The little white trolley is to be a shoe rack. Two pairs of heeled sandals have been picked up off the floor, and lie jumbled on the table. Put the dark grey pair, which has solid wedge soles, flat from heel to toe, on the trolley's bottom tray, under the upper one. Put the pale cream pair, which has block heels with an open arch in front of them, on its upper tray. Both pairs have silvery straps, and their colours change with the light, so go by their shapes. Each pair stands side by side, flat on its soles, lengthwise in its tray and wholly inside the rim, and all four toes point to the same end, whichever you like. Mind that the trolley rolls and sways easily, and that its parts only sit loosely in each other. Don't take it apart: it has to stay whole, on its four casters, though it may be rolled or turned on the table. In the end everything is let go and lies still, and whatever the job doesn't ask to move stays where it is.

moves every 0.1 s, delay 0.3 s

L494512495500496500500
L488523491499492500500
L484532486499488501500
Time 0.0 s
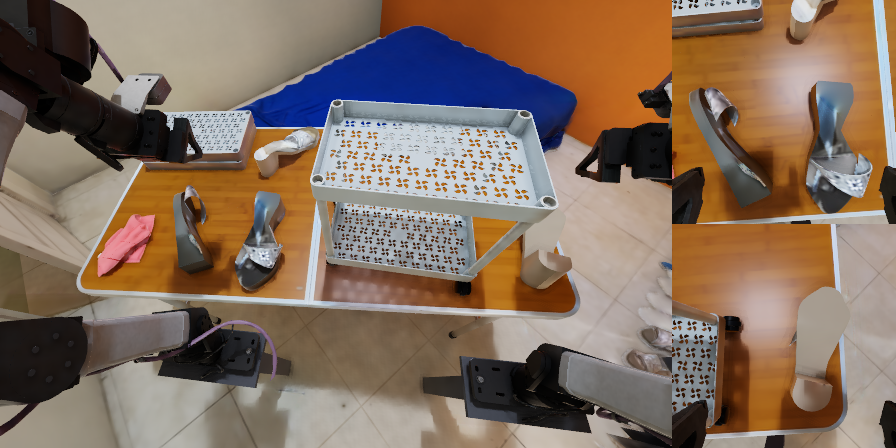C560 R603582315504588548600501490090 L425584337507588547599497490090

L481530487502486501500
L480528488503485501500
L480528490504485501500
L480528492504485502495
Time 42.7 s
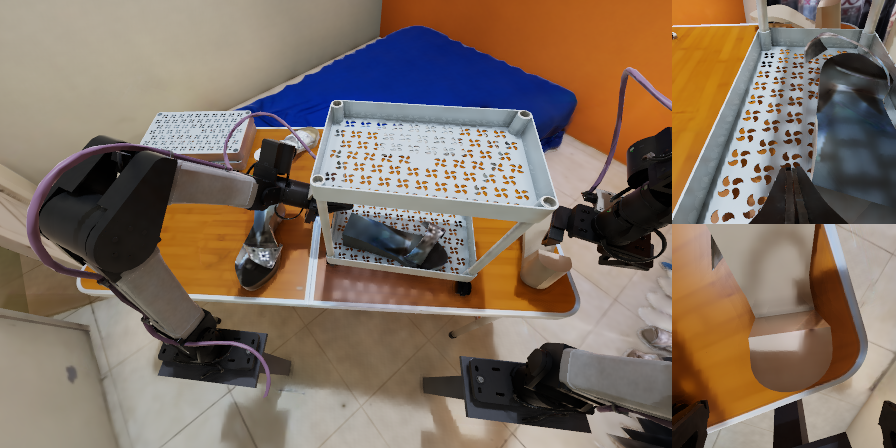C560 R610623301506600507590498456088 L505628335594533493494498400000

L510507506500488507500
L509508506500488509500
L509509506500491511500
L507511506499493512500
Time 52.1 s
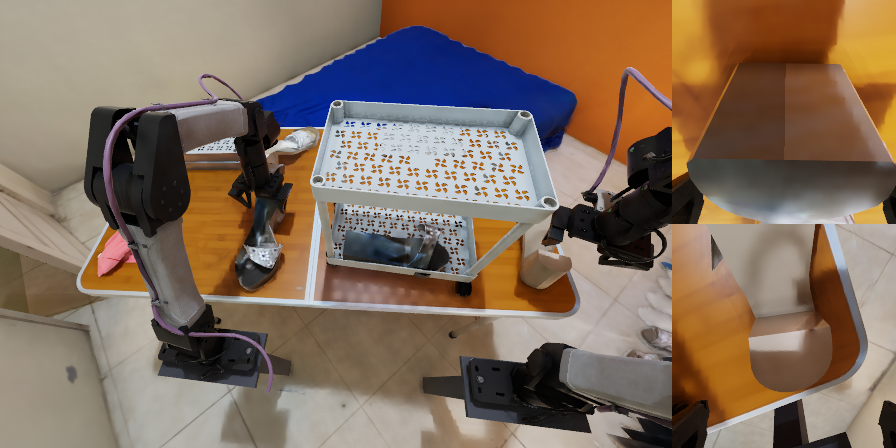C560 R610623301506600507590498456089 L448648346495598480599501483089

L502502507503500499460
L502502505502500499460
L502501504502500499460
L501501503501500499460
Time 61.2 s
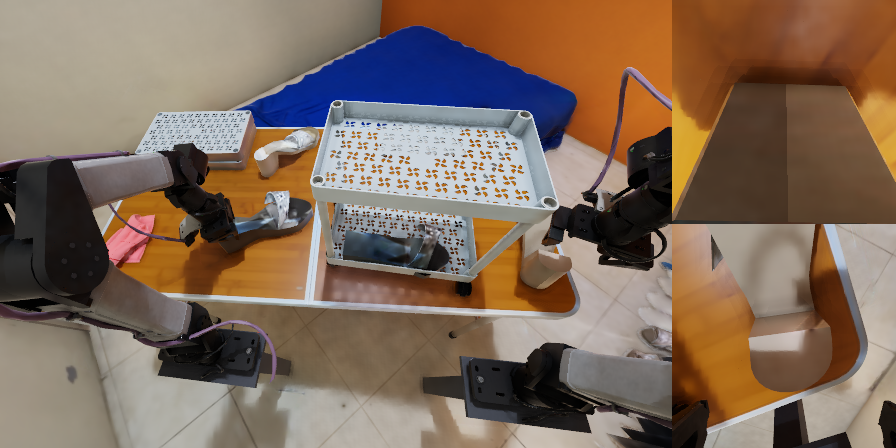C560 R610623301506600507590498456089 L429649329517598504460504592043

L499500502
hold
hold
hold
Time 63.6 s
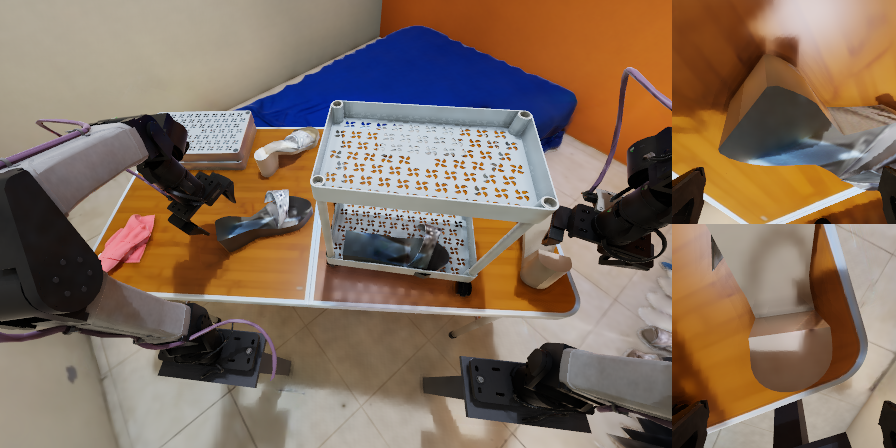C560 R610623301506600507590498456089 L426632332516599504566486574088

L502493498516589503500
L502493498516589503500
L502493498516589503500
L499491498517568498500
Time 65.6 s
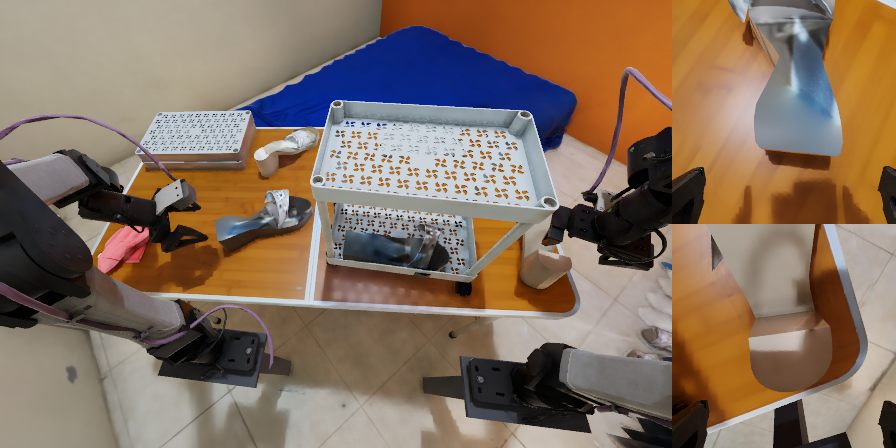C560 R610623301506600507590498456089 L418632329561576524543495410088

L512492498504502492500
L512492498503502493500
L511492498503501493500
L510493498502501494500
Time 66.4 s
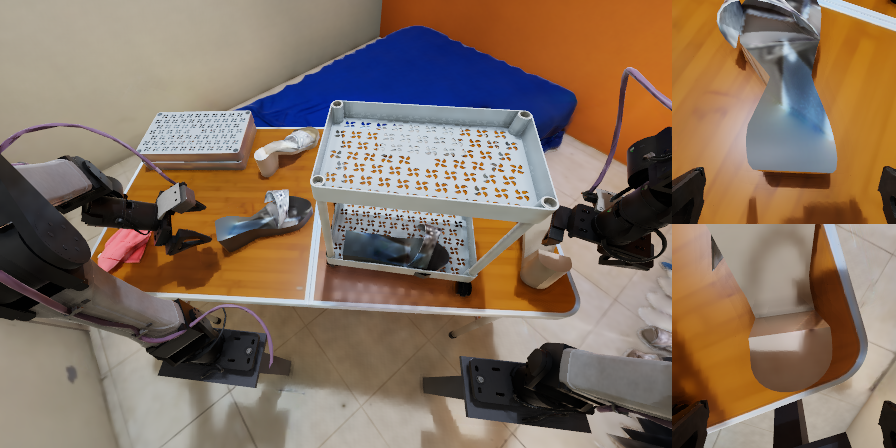C560 R610623301506600507590498456089 L421631328567569526539497408089

hold
hold
L505514504
L510525506501501500500
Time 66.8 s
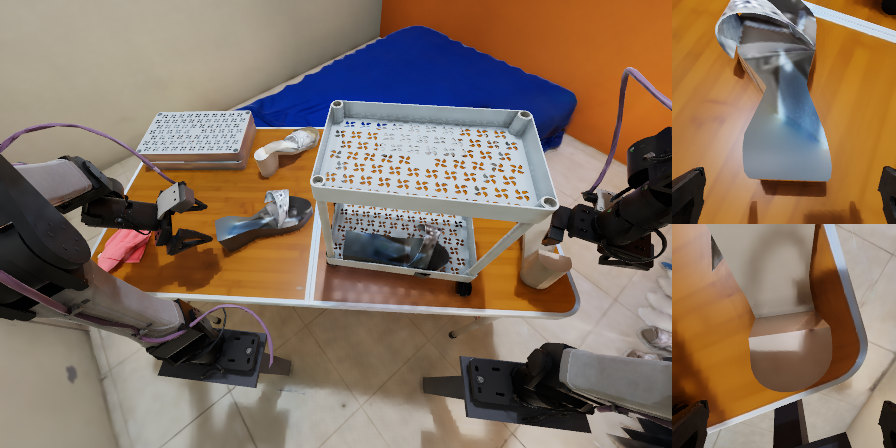C560 R610623301506600507590498456089 L422630328569568526538496408089

L513532508
L511531511
L504520513503500502500
L502516513504499502487
L503515511503499502487
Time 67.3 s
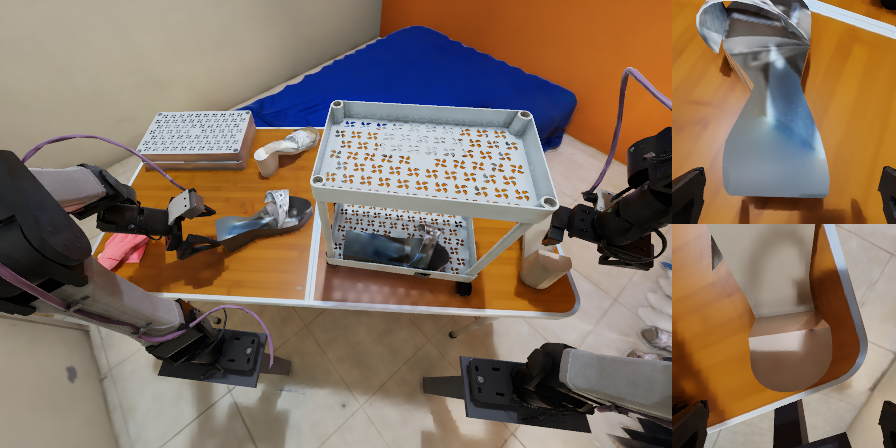C560 R610623301506600507590498456089 L426638328570567524537494407089

L505516508502499501492
L505515508
L503513508
L503512508
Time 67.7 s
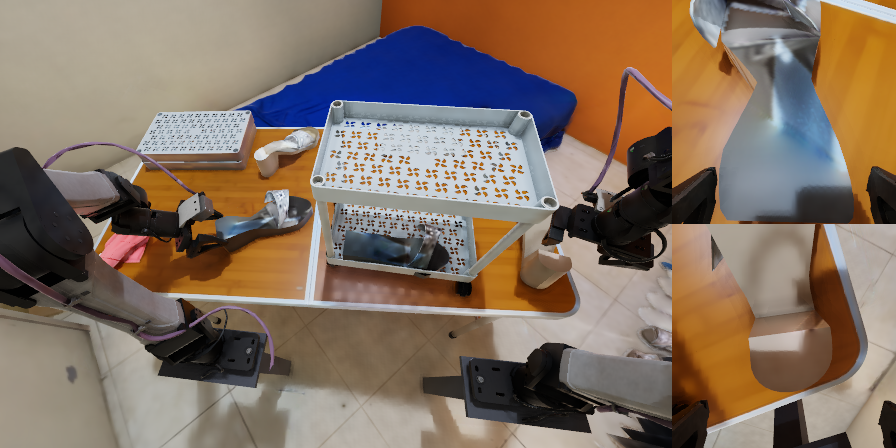C560 R610623301506600507590498456089 L427642330570567525537496407076

L504512507
L504512506
L503510506
L502507505
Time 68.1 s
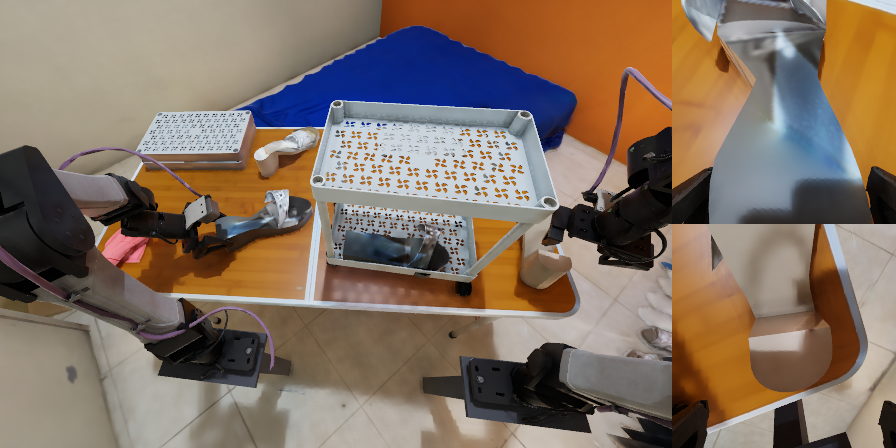C560 R610623301506600507590498456089 L428645331569567526537497407076

L501504505
L501503504
L501503503
L502503503
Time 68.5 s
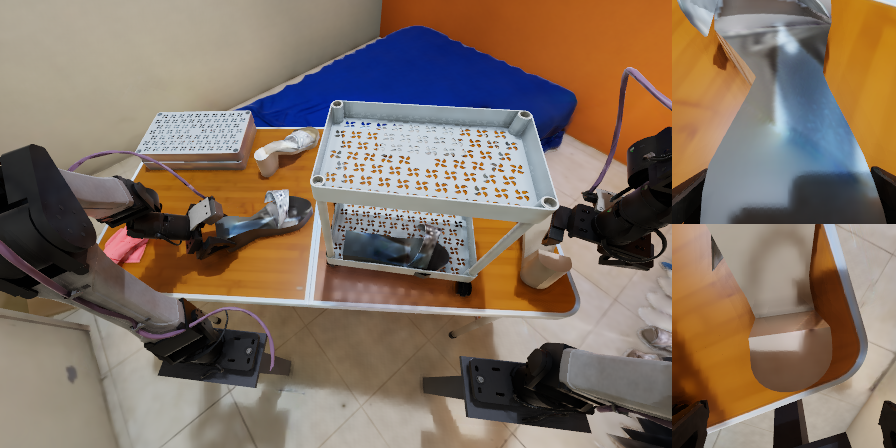C560 R610623301506600507590498456089 L428647331569567526538497407076

L502502502
L501502502
hold
hold
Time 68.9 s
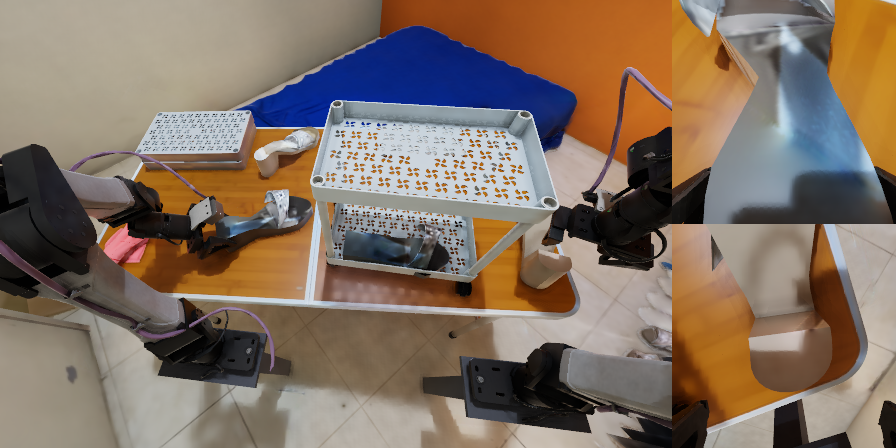C560 R610623301506600507590498456089 L429647332569568526538498407076

hold
hold
hold
L500499499500501500460
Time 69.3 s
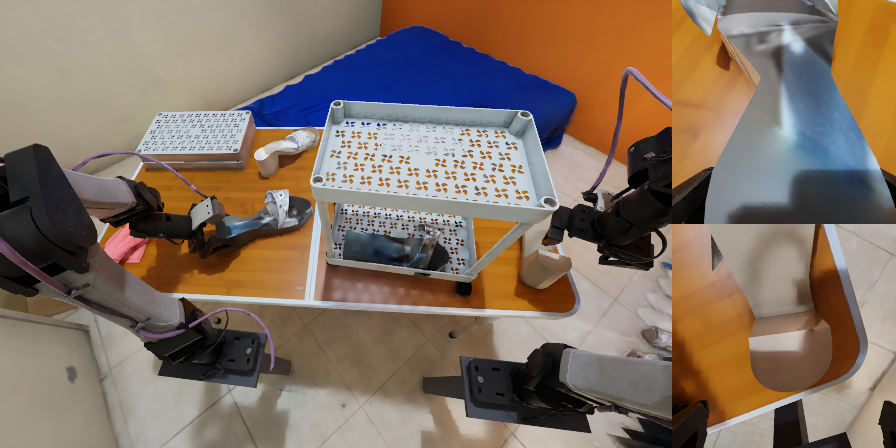C560 R610623301506600507590498456089 L429648332569568527538498408076

L500499499500501500460
L500499499500501500460
L500500500500501500460
L500499500500501500460
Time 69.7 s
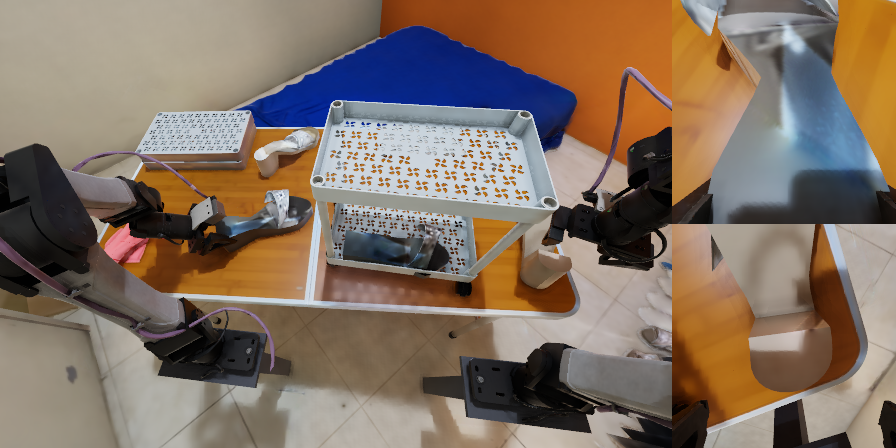C560 R610623301506600507590498456089 L429648332569567526538497408044

L500499500500501500460
L500490500
L500480500
L500466500
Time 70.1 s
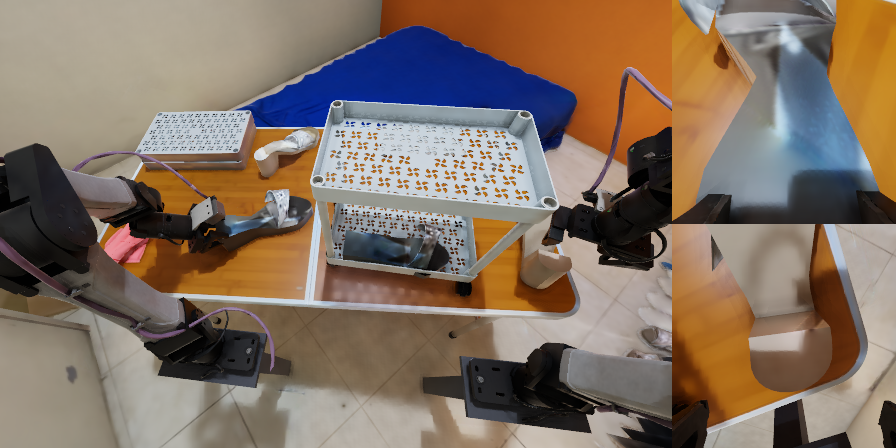C560 R610623301506600507590498456089 L429648332569567526538497408044

L500453502
L500446502
L502446500
L504462497
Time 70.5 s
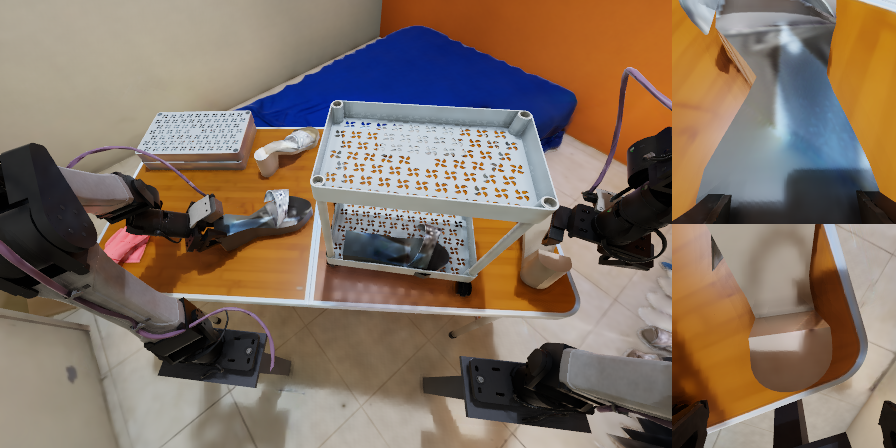C560 R610623301506600507590498456089 L428642332569568524537496407044

L504476496
L504486496
L503489499
L501489501
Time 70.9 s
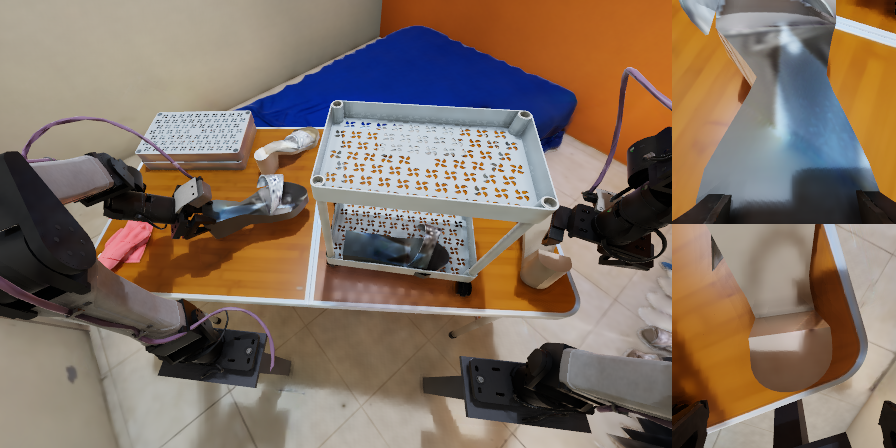C560 R610623301506600507590498456089 L428632332569568525537497407044

L501489502503499500490
L500490503504499500490
L500492503503499500490
L500495503
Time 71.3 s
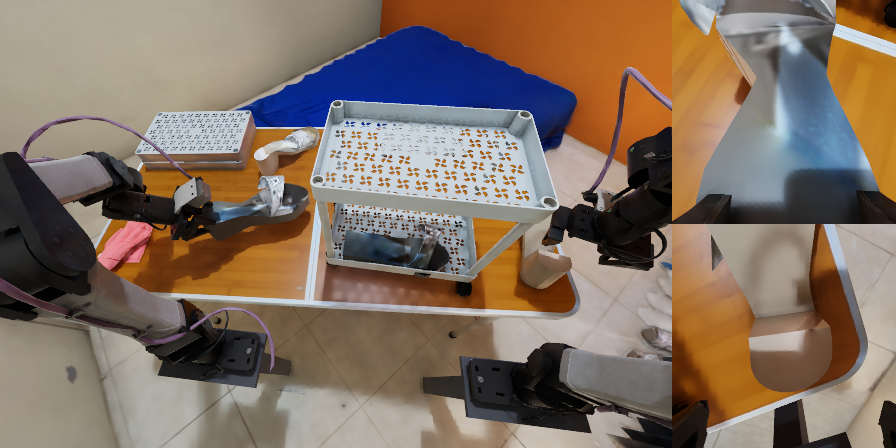C560 R610623301506600507590498456089 L429631331569568524537495407044

L501497502
L501498502
L501499502
L501499501
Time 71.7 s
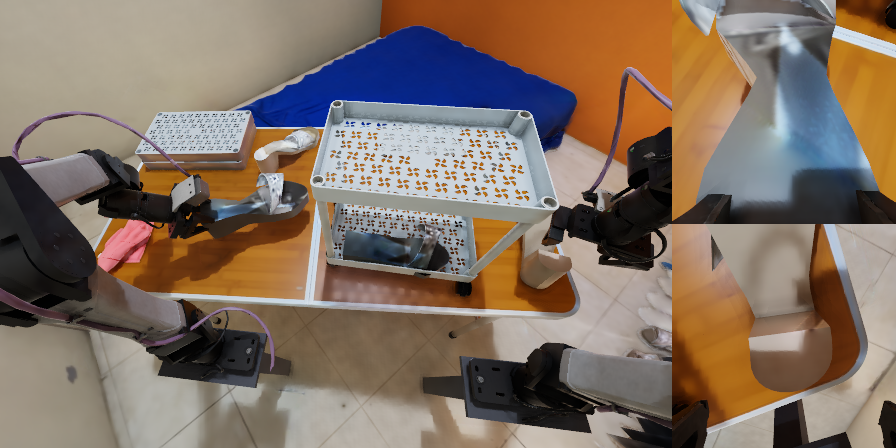C560 R610623301506600507590498456089 L428629332568569525537498407044

L501499501
hold
hold
hold
hold
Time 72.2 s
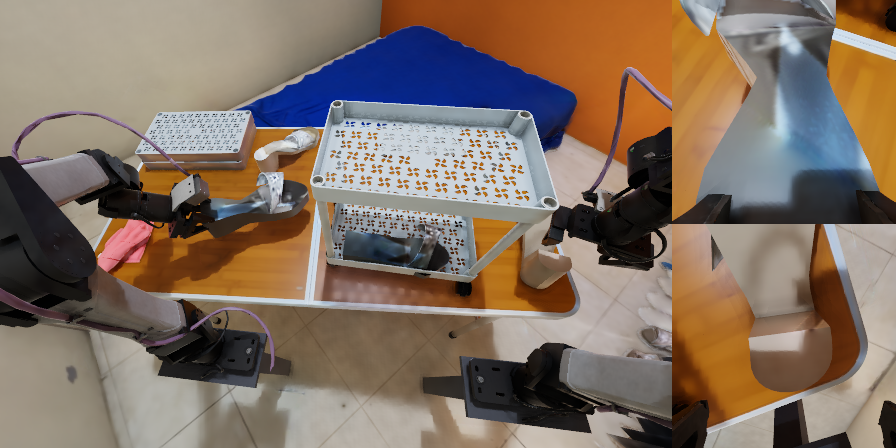C560 R610623301506600507590498456089 L429629332569568526537497407044

hold
L509488499501505497490
L519475498501510494490
L530468496501514492490
L538469492500515491490
L542477487498514491490
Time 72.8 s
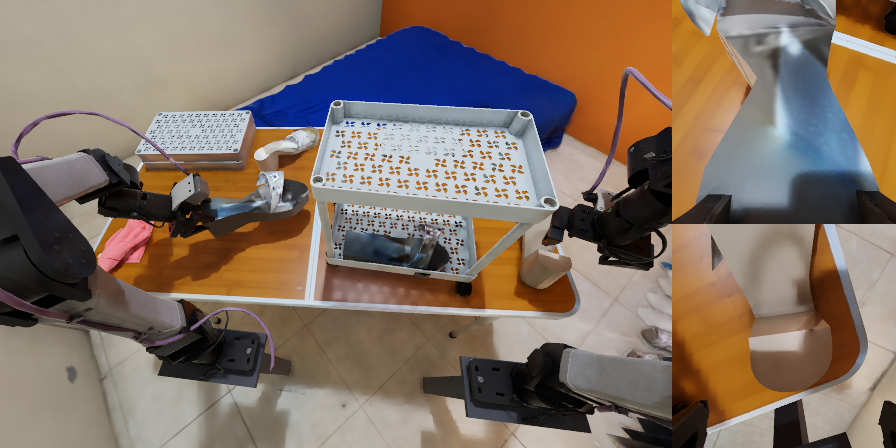C560 R610623301506600507590498456089 L430626333570567524535498406044

L542481486498513492490
L541482488499511493490
L541482490499510494490
L541485493499508496490
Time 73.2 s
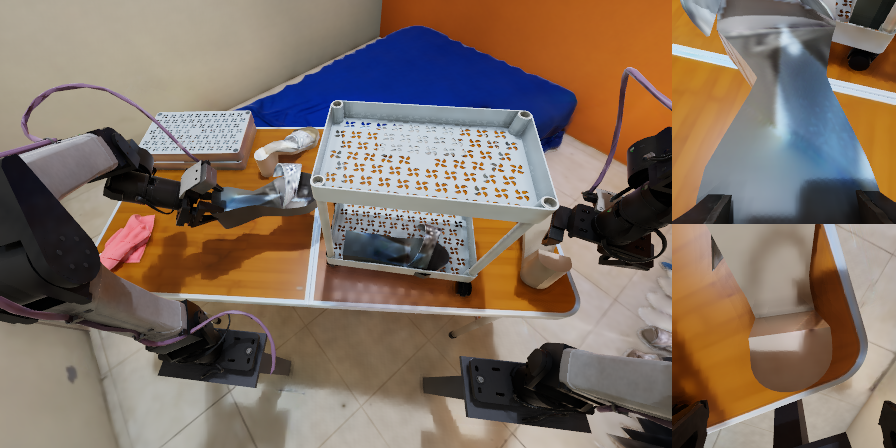C560 R610623301506600507590498456089 L443618331578561513519496402044

L541488495498507497490
L538493499499505498490
L534497503500503499490
L535502509500502500490
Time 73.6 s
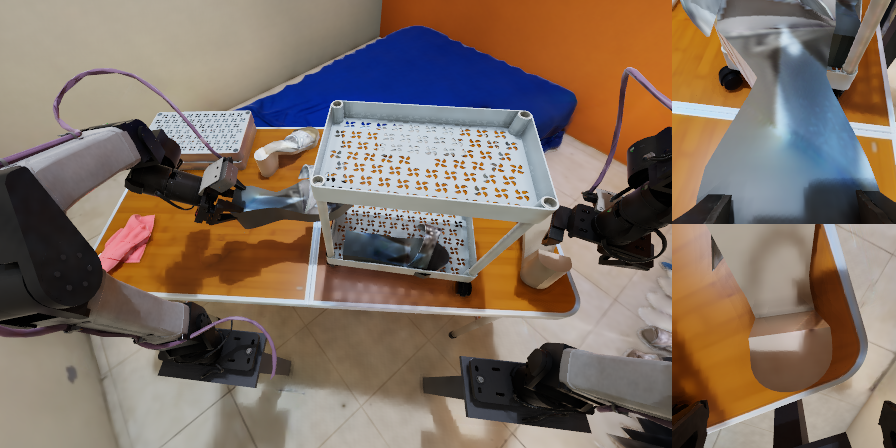C560 R610623301506600507590498456089 L457614327582558502506495400044

L536506512501501501490
L534508513501501502490
L526509514
L519511515501498503490
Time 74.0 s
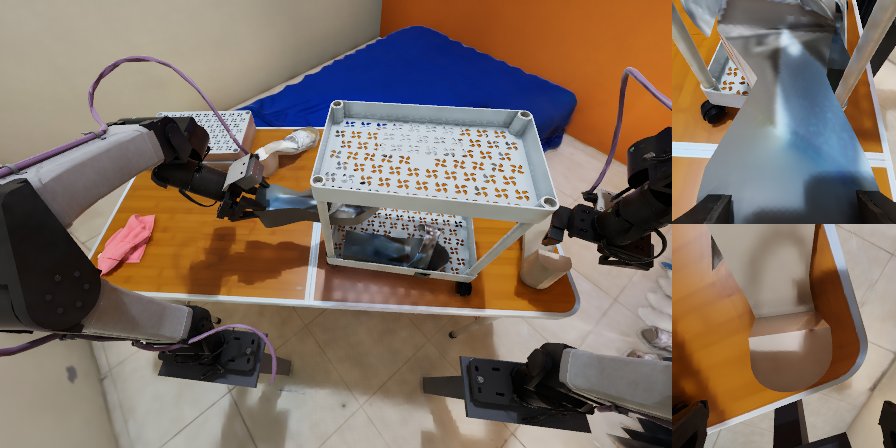C560 R610623301506600507590498456089 L469612327582558496499495400044

L514513516501497503490
L512515515501498504490
L510516515502498505490
L508516515502498505490
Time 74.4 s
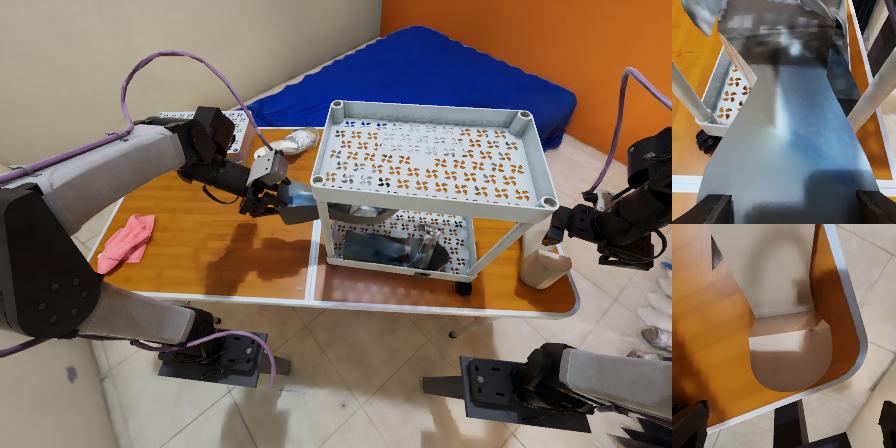C560 R610623301506600507590498456089 L478612328582557495497495400044

L507514515503498505490
L506514515503498504490
L507513514504499504490
L506512514504499504490
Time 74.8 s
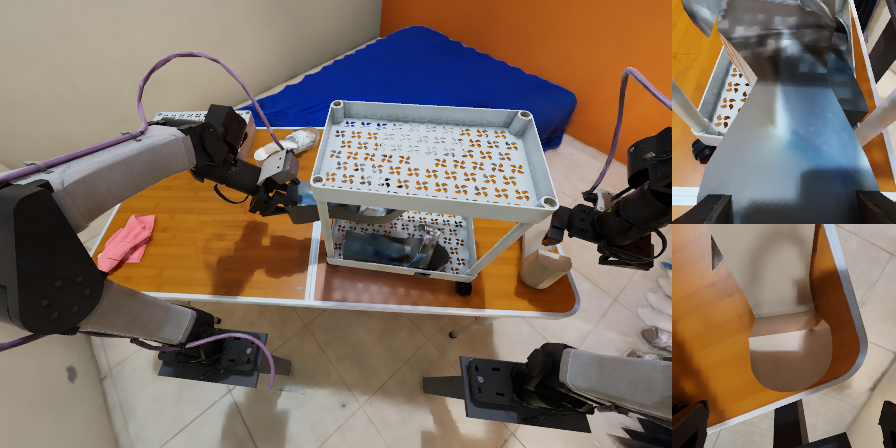C560 R610623301506600507590498456089 L481614329581558494498492400044

L504512514504499504490
L501511513504499504490
L499509513505498504490
L499508513505499504490
